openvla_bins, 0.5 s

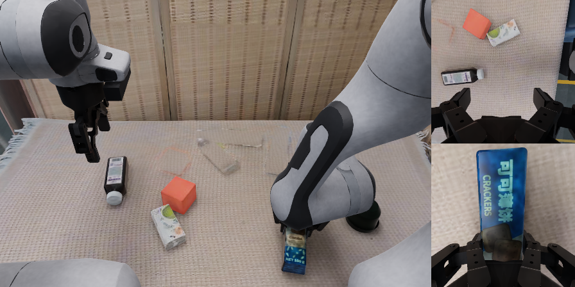R 202 219 801, 0 76 66, 98 14 -16, 46. L -231 -2 632, -1 74 68, 3 68 -74, 85. Camera 725, 0 -75 -66

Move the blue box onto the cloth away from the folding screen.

128 128 128 128 128 128 16 128 128 128 128 128 128 255
